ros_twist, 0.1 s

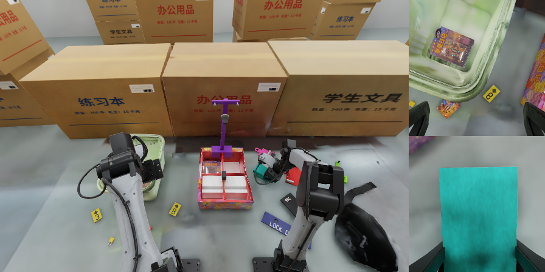R 386 -248 28, 21 26 -94, 79 -62 0, 54. L 250 293 272, 42 10 -90, 31 -95 4, 94. Camera -71 69 822, 68 1 -73, -1 -100 -2

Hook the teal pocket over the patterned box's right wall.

right_twist: {linear: {x: 0.015, y: 0.004, z: 0.116}, angular: {x: 0.06, y: -0.07, z: 0.05}}
right_gripper: {position: 0.043}
left_twist: {linear: {x: 0.013, y: -0.128, z: 0.000}, angular: {x: -0.34, y: 0.01, z: -0.55}}
left_gripper: {position: 0.087}
